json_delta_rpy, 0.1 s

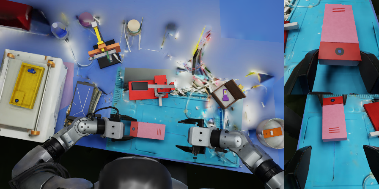R 147 -116 95, 6 80 -60, 100 -9 -2, 67. L 158 34 38, -2 -88 -47, -99 7 -9, 50. Camera 159 8 873, 14 0 -99, 4 -100 1

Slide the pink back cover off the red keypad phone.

{"right": {"position": {"x": 1.1, "y": 3.4, "z": -2.6}, "rotation": {"roll": 0.0, "pitch": -0.1, "yaw": -0.1}, "grip": 0.83}, "left": {"position": {"x": -0.5, "y": -0.8, "z": -6.1}, "rotation": {"roll": 0.2, "pitch": 0.8, "yaw": 0.2}, "grip": 0.42}}
